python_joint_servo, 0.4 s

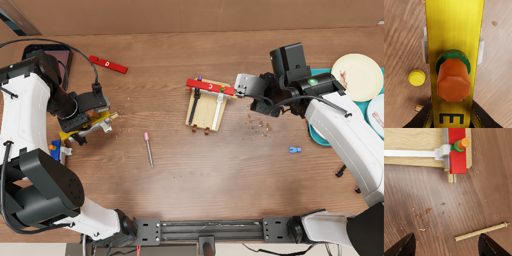R joints 14 91 73 -47 -6 -60, 366 -138 178, 40 20 -90, 90 -29 33, 52. L joints 21 105 90 -79 -1 81, 303 366 155, -7 -1 -100, -87 -49 6, 26. Camera 63 38 795, 33 2 -95, -2 -100 -3
right.servo_j([0.253, 1.583, 1.280, -0.815, -0.107, -1.039])
right.gripper.move(0.052)
left.servo_j([0.359, 1.828, 1.571, -1.377, -0.020, 1.409])
left.gripper.move(0.026)

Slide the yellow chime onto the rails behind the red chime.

left.servo_j([0.200, 1.727, 1.500, -1.350, -0.016, 1.392])
left.gripper.move(0.000)
